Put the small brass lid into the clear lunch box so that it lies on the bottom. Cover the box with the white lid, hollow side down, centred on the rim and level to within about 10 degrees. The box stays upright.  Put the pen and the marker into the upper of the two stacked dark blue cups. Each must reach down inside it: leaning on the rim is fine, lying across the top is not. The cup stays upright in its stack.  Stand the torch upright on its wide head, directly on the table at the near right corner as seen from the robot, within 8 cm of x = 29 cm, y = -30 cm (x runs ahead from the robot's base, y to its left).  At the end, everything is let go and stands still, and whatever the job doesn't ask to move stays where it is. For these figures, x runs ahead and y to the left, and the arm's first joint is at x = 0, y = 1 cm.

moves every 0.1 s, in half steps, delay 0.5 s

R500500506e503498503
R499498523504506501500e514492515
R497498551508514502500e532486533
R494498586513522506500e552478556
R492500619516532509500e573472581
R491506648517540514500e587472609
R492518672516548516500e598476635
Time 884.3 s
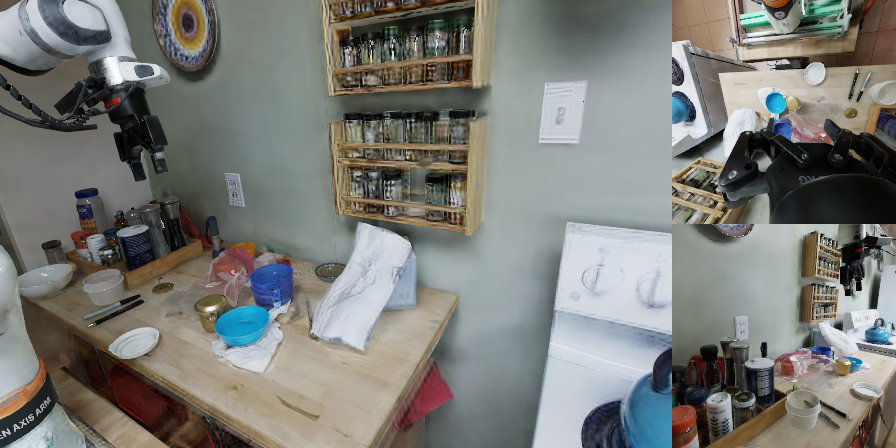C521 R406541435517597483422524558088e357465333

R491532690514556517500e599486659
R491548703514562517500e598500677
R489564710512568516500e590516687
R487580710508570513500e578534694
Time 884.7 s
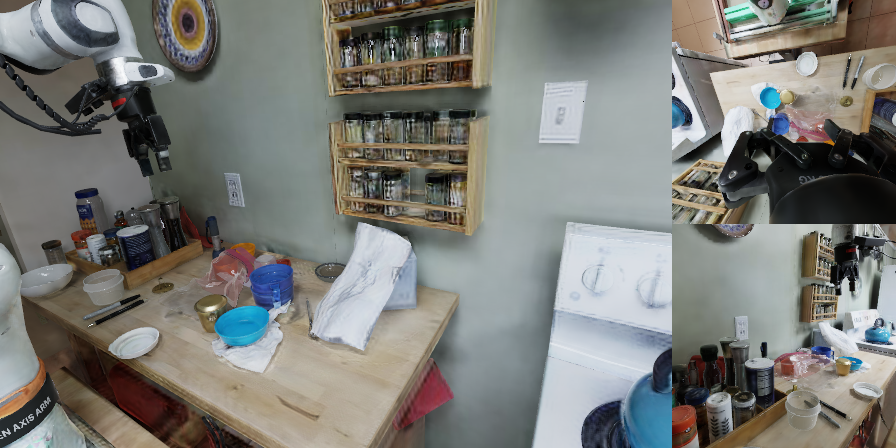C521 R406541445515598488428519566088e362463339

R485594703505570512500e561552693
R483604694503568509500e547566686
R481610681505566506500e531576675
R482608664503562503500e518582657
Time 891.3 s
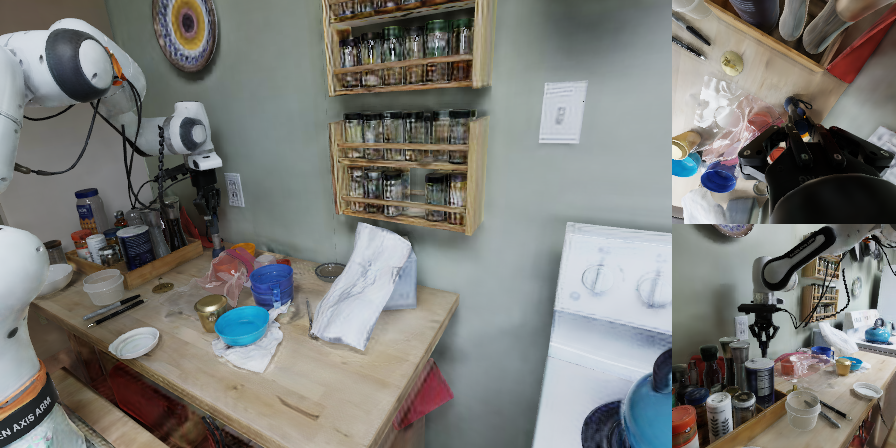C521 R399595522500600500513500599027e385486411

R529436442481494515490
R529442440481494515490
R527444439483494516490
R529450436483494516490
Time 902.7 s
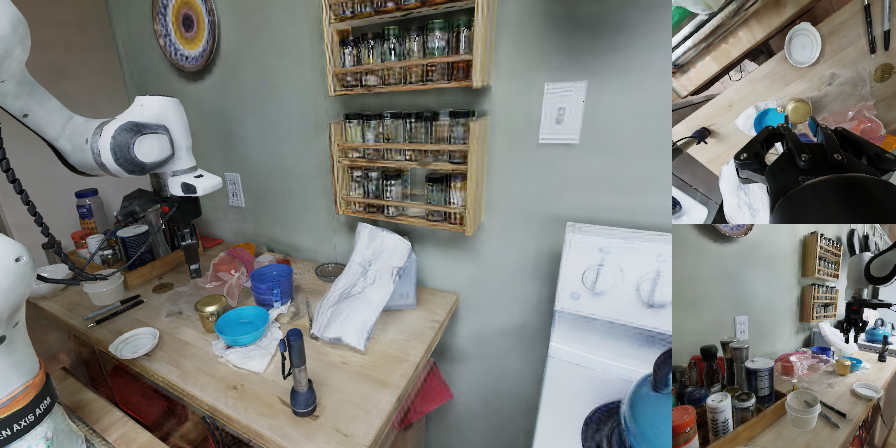C521 R418590431499600500460499592040e376462339

R440530586499500497500
R438530585501500498500
R437530587500500500500
R435532587500500500500
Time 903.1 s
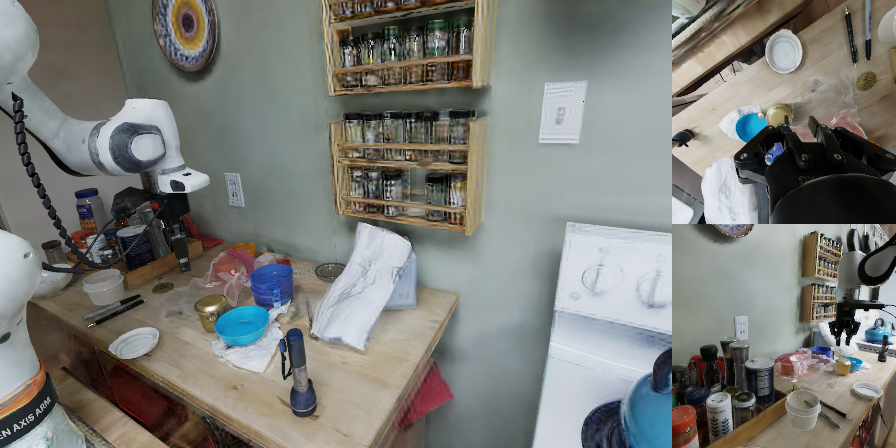C521 R408591441499600500457499590040e377461346

R435532587500500500500
R435532587500500500500
R435534589500500500500
R435534589500500500500
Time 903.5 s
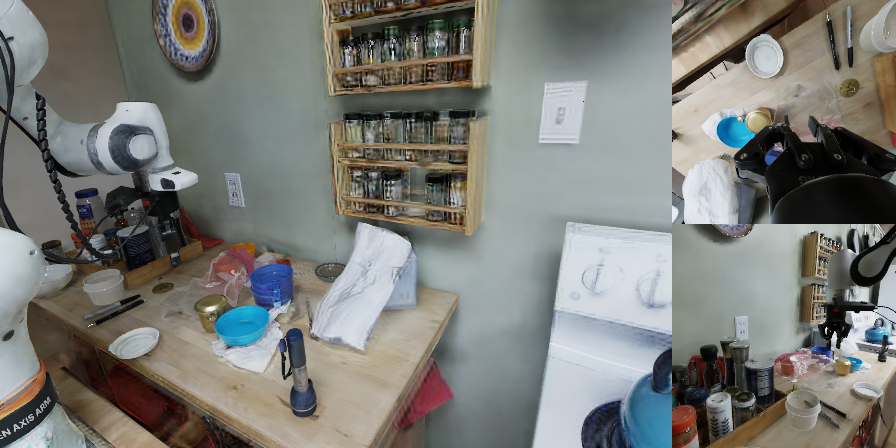C521 R397592453500600500454500589040e378461356

R435542587500500500500
R434548584498500499500
R440556578498500499500
R451560571
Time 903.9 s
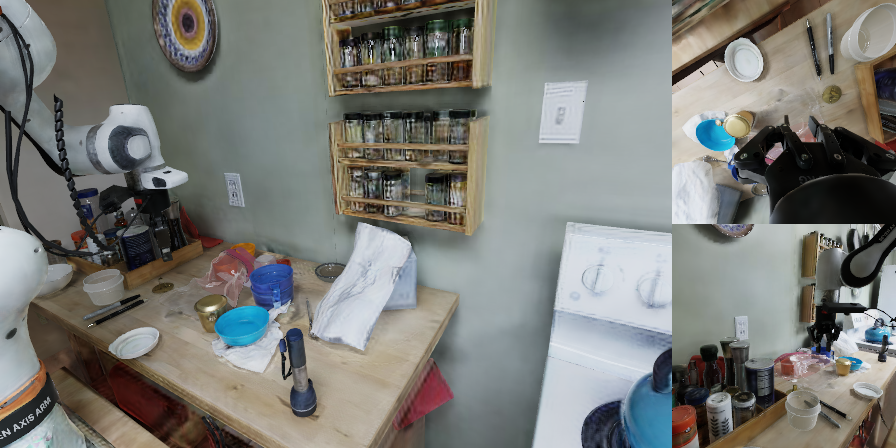C521 R389593462500600500451500587040e378462364

R462560561501500498500
R477550545
R484546539
R485542533
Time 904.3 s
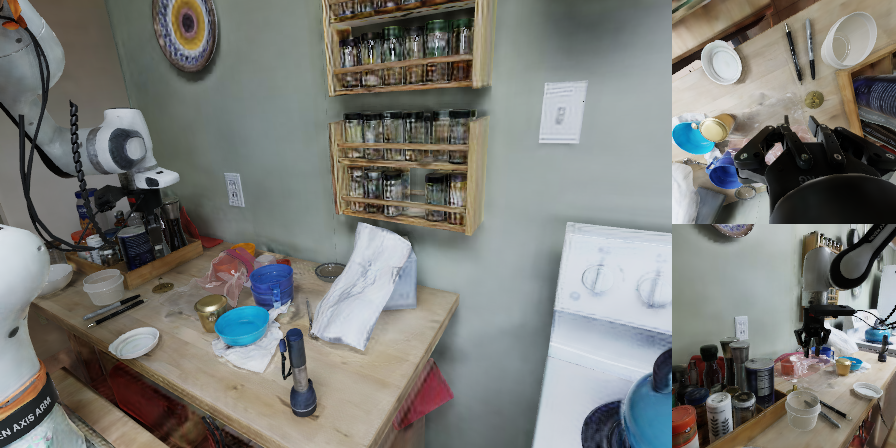C521 R378596474499600500448499585040e378464375

R487540529
R485540527501502496500
R486538525
R488538526
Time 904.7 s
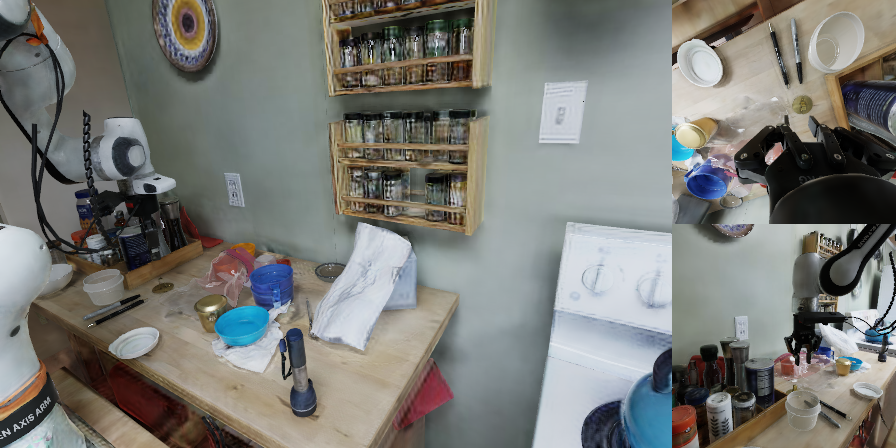C521 R373601479498600499447499585040e377467383

R488536524
R488538524
R492534520
R493530517
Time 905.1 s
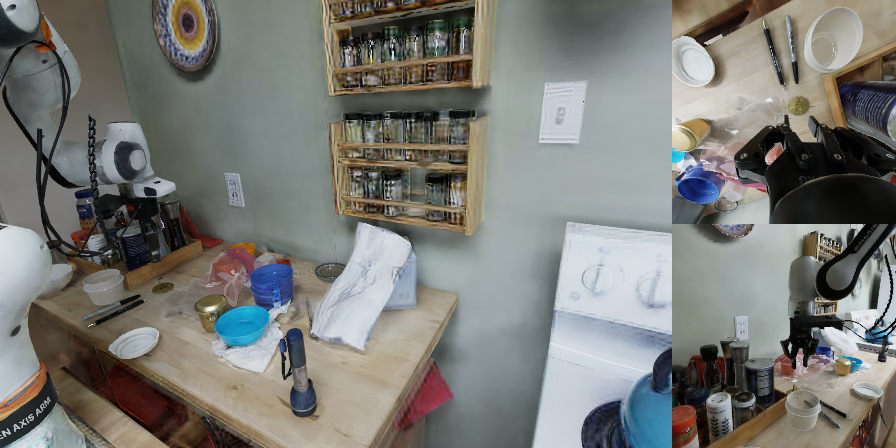C521 R371603482498600499446500584040e377468386

R496526513
R498524512
R498522512
R499522510
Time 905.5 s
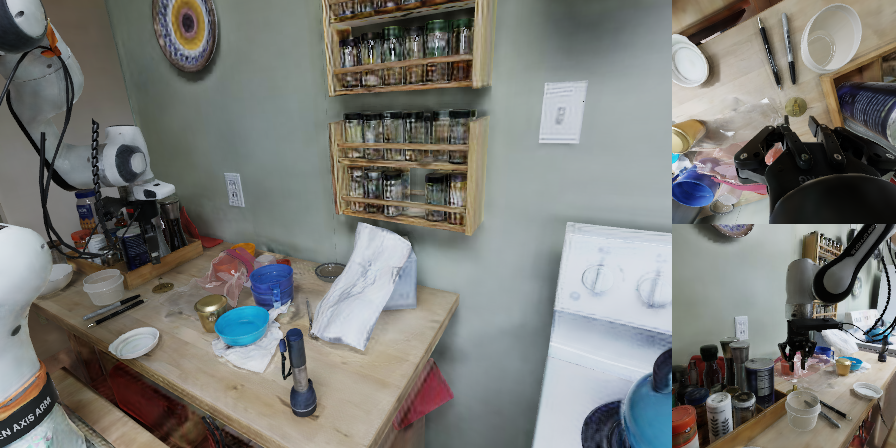C521 R369606484498600499446500584040e377470389

R498520508
R498516506
R499508504
hold
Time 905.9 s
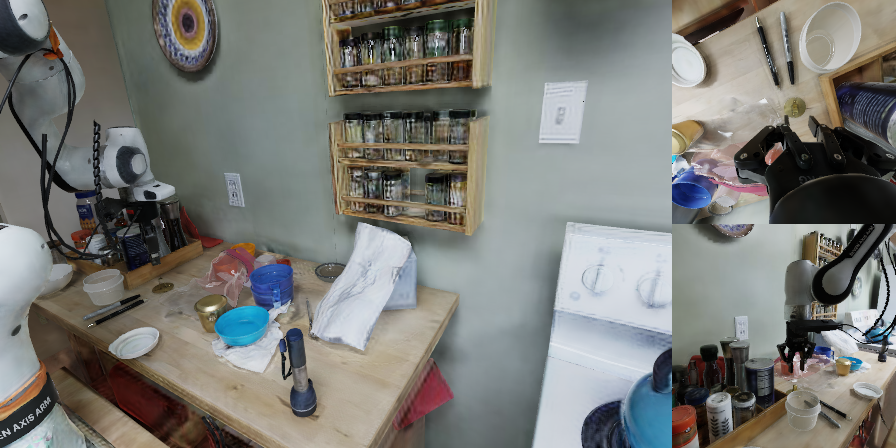C521 R369606484498600499446500584040e377470390

R502496501
R503494499
R503496499
R503496497
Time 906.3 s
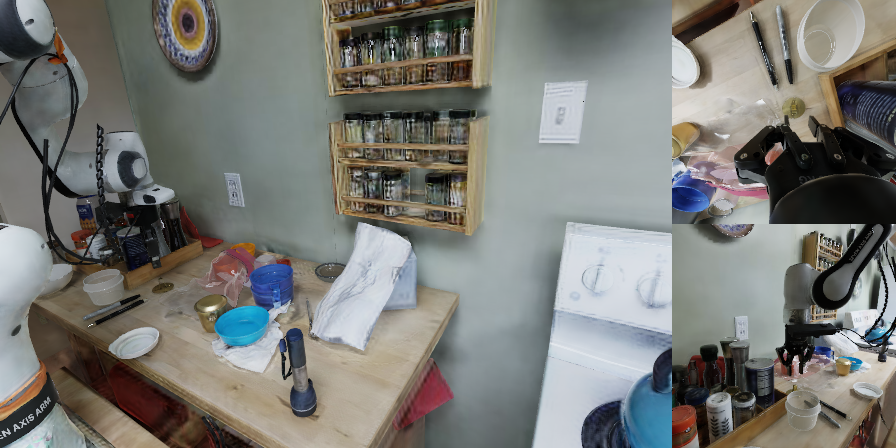C521 R369609485500600500447500585040e377471392

R503498497
R501498496
R501498496
R499498496
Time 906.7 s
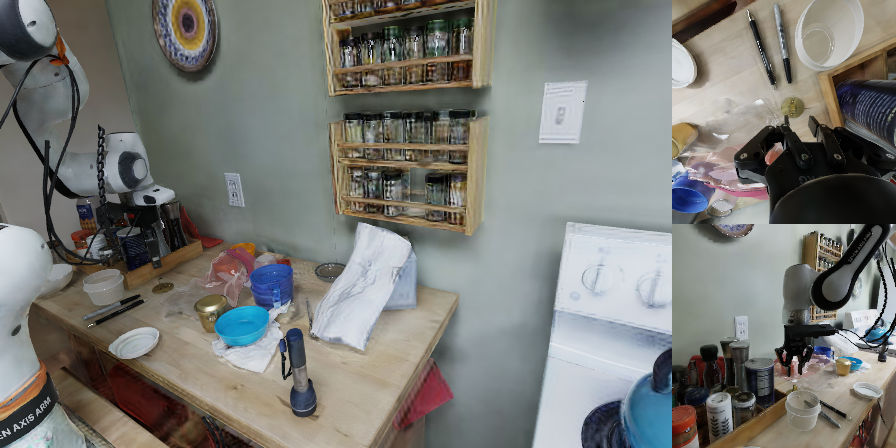C521 R369609486500600500448500585040e377472392

R501498496
R499498496500512500500
R499498496500526500500
R499498496500538500500
R500500494500546500500
R498516493500540500500
R498532493500534500500
R497546495500522500500
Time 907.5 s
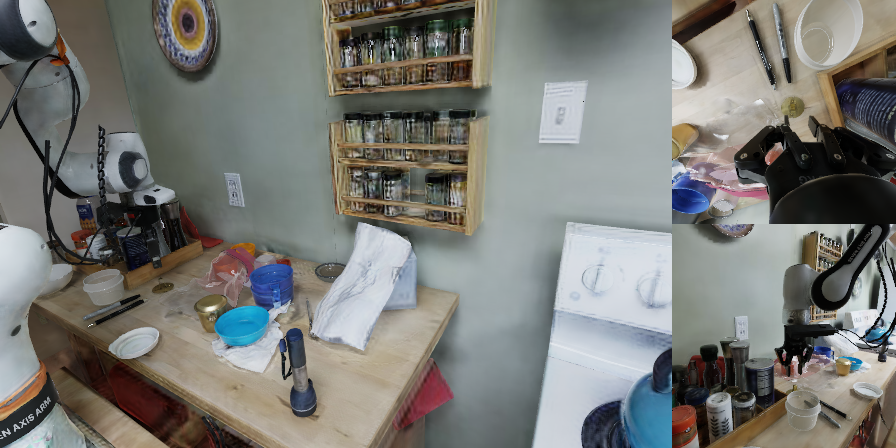C521 R369609486500600500450500587040e377472392

R499552497500514500500
R500552500500508500500
R499542502
R501536504
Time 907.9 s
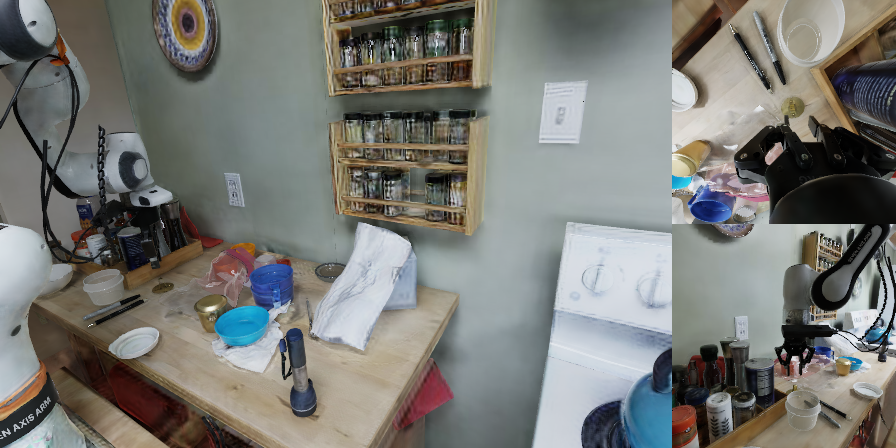C521 R369609486500600500468500595040e377472393

R501530504
R500526506
R501526504
R500526506
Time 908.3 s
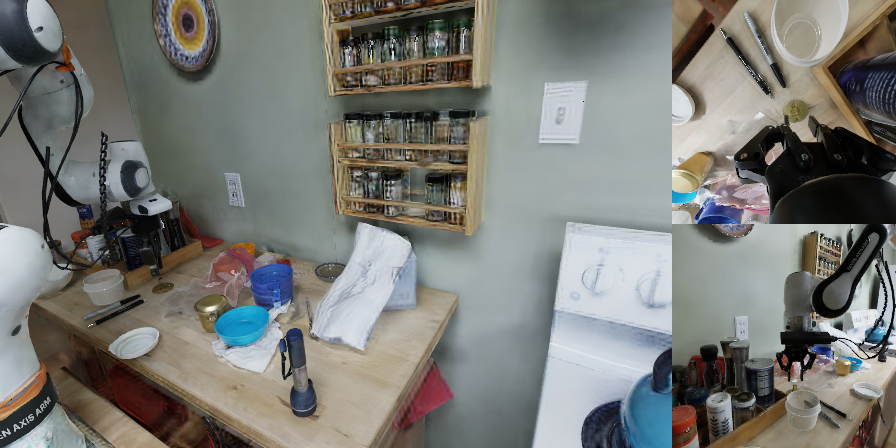C521 R369615485499600499474500597040e377473395

R501524504
R501520504
R502516507
R502514507
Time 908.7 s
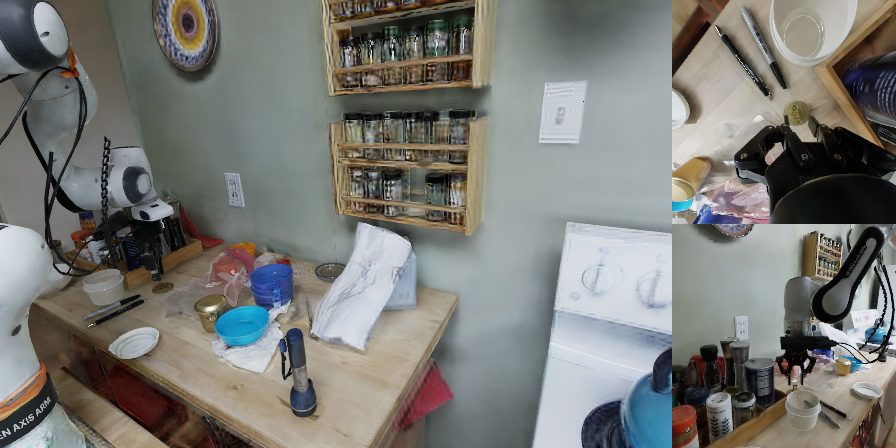C521 R369618484499600499475500597040e377475397

R502512507
R501512504
R501510504501500498460
R501506504500500500460
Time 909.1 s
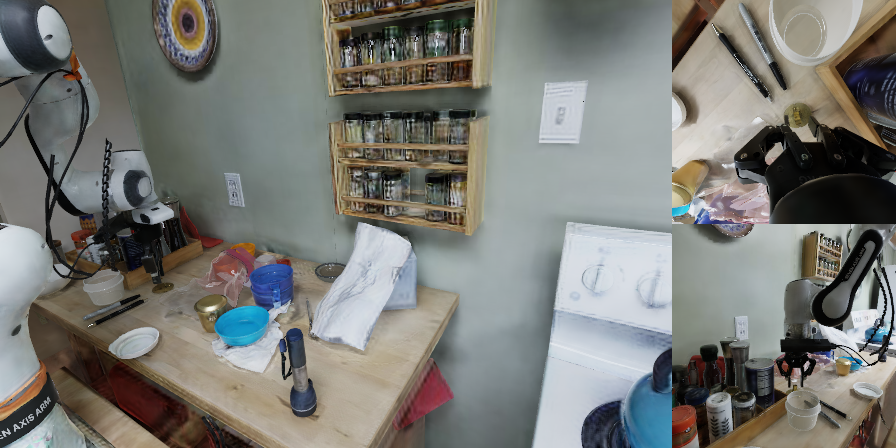C521 R368620484499600499475500597040e377476399

R501502504500500500462
R501500503500500500472
R499498502500500500481
R501500498500500500486
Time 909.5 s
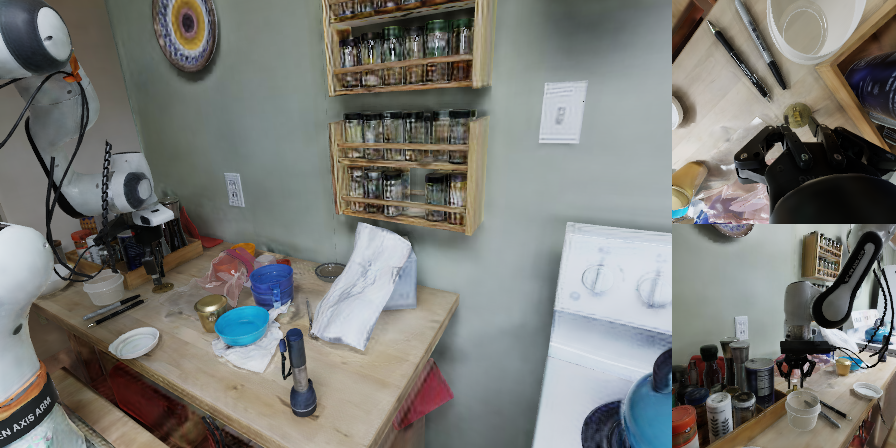C521 R369621485500600500475500597039e377476399

R501502496500500500488
R501502496498500499488
R501502496500500500488
R501502496
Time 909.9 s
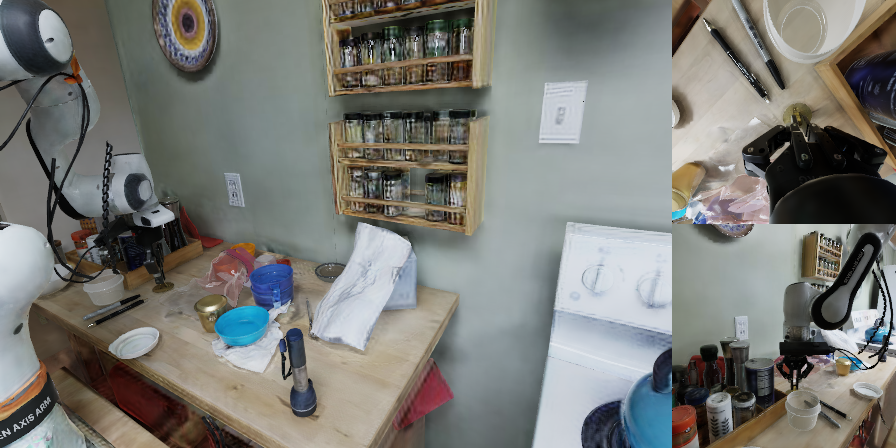C521 R369622485500600500475500597014e376477400

R501502496
R501502496
R501502496
R501502496
R501502496
R501472496
R501442496
R495414494498494499490
R488388490498490499490
R473378485498478499490
R456380480499468502490
R433402473499460502490
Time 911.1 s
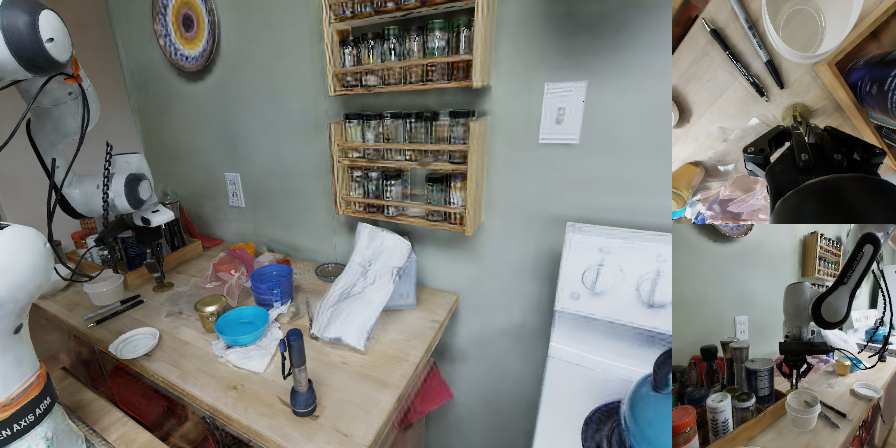C521 R369621486500600501475499597013e376476399

R419424464497458501490
R408446459497456501490
R407458456497456501490
R435468465497468501490
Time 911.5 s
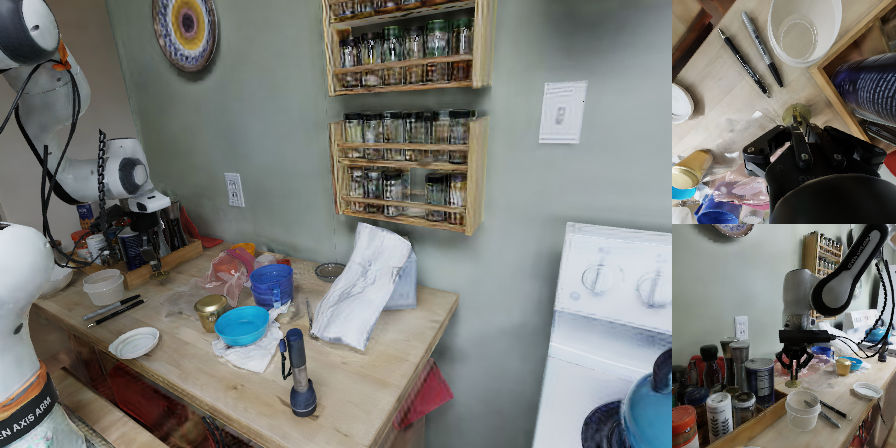C521 R367611486501600501472500596013e376472394

R445468468497470501490
R452468472498472499490
R451466474498472499490
R461468477498478499490
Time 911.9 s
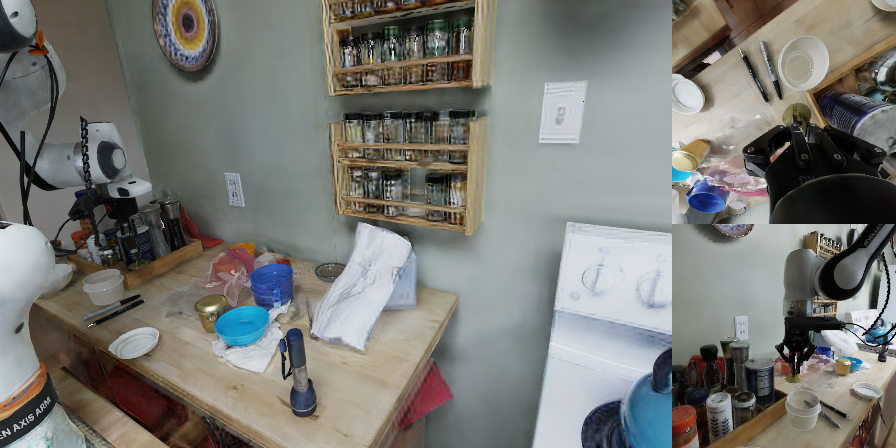C521 R356602483500600501455499589013e374469387

R465472479498480499490
R471476478498480499490
R475480480498480499490
R476480482497482501490
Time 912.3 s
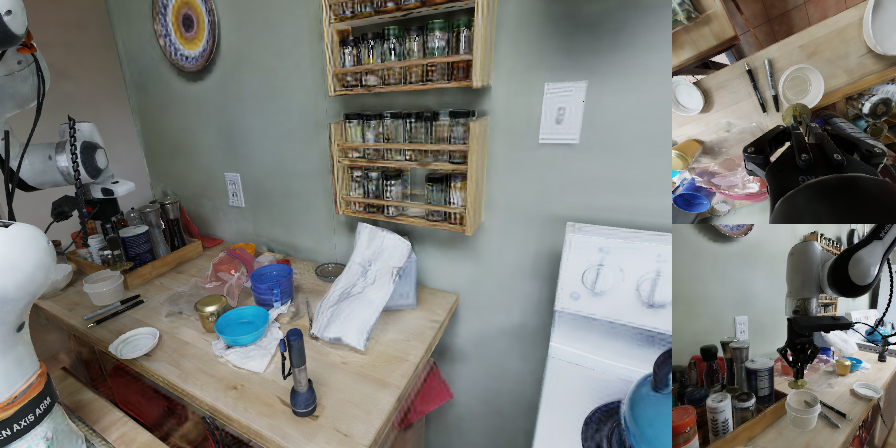C521 R346601480500600501444499583013e372468385

R478480483497484501490
R478482485497484501490
R478482485498486499490
R475484486498486499490
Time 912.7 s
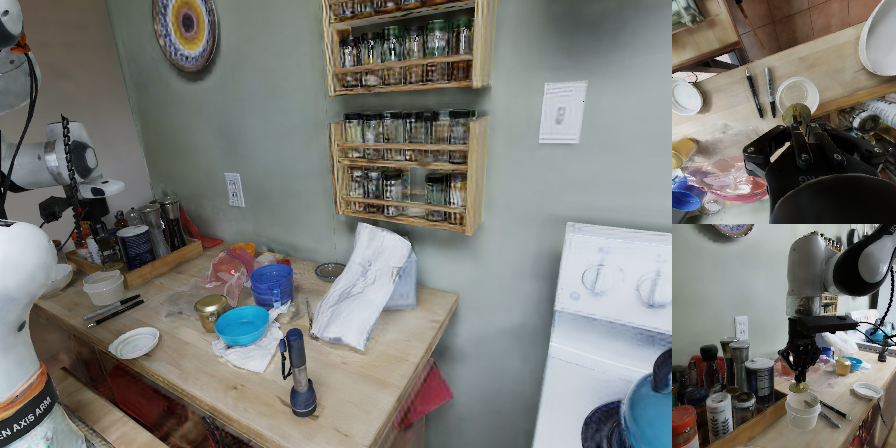C521 R341600478500600501438500578013e371468385

R481482488498488499490
R488482490499490502490
R494482494499492502490
R495482494499492502490
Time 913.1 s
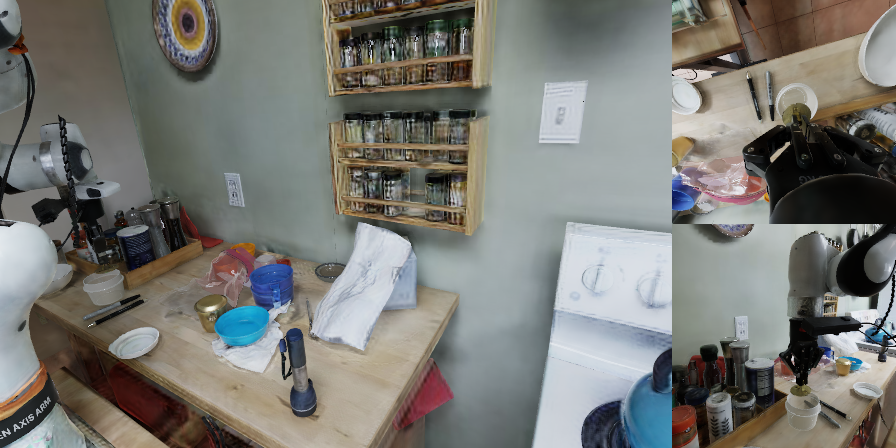C521 R338601477500600500435500576013e370468385

R495482494499492502490
R495482494499492502490
R495482494499494502490
R495482494
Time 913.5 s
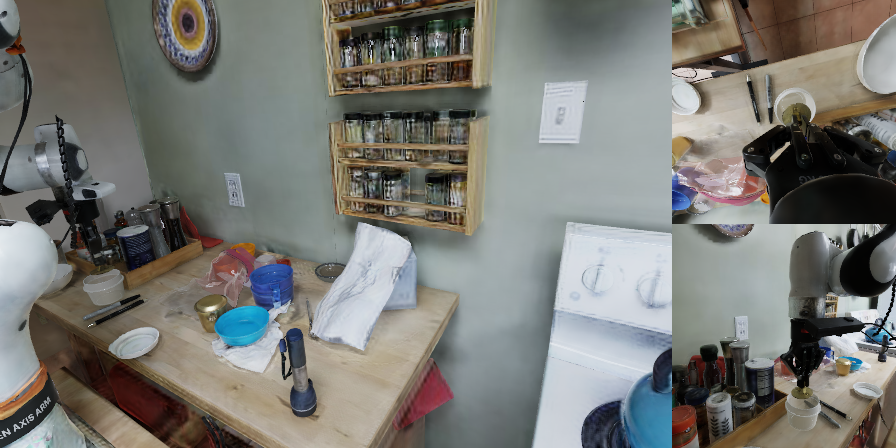C521 R336601476500600500433500574013e370468384

R498488493
R500492494
R501498496
hold
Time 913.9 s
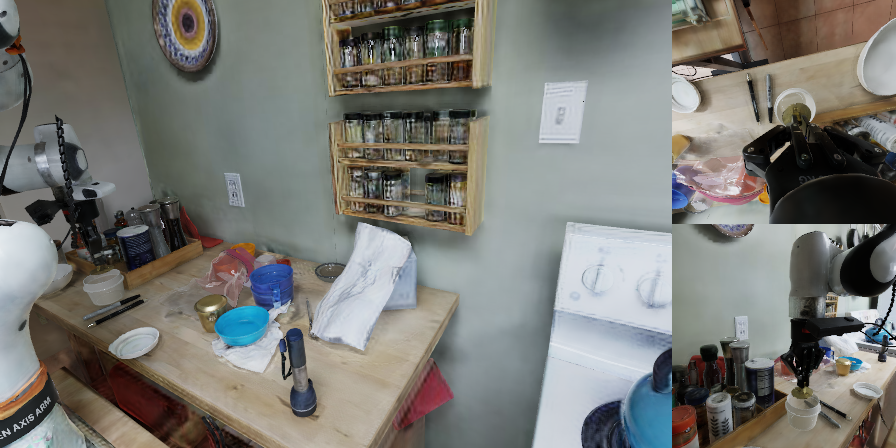C521 R336600477500600501430500572013e370468384

R500504500
hold
hold
hold
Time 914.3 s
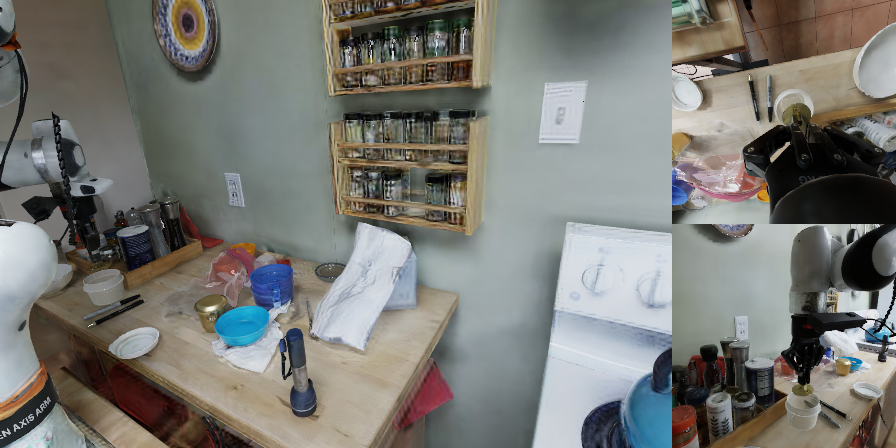C521 R336598476500600500430500571013e370467383

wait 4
R497524503
R496544505
R496562507
R495572509
R496574511
R500572513
R502554513
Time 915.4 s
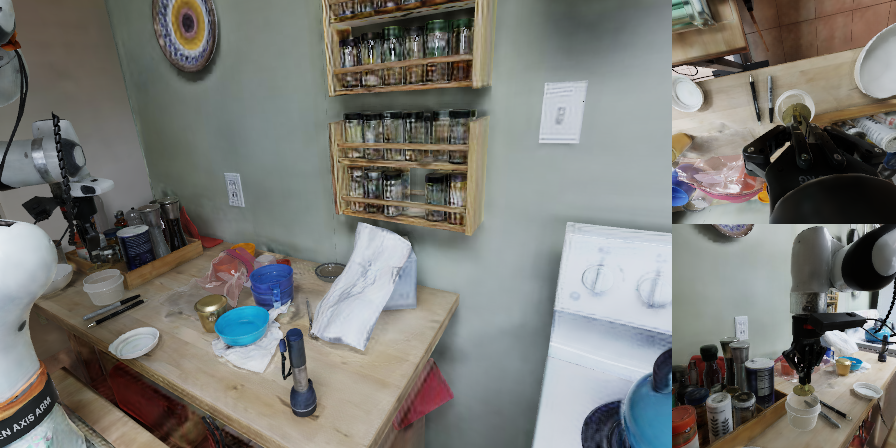C521 R336599475500600500430500571013e370467383

R504546514505502497490
R505540516506502495490
R505538516506504495490
R505534516506504495490
